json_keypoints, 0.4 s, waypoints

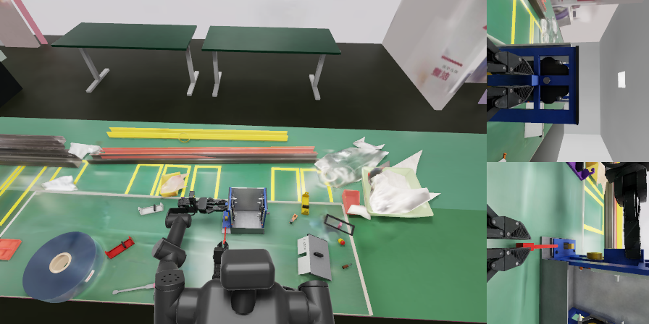R 359 117 45, 87 3 -49, 3 -100 0, 14. L 522 112 194, 3 -100 4, -100 -3 -1, 18. Camera -105 0 1324, 64 2 -77, 4 -100 1
{"right": {"points": [254.5, 114.1, 104.4, 358.3, 134.5, 45.3, 359.5, 100.5, 45.5]}, "left": {"points": [518.1, 231.6, 189.9, 502.7, 111.1, 194.3, 540.8, 112.3, 194.6]}}

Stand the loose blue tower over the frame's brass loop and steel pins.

{"right": {"points": [273.3, 114.7, 100.8, 377.3, 127.9, 41.5, 377.9, 108.0, 41.5]}, "left": {"points": [515.1, 231.8, 183.2, 507.3, 111.5, 185.5, 530.4, 112.3, 185.4]}}
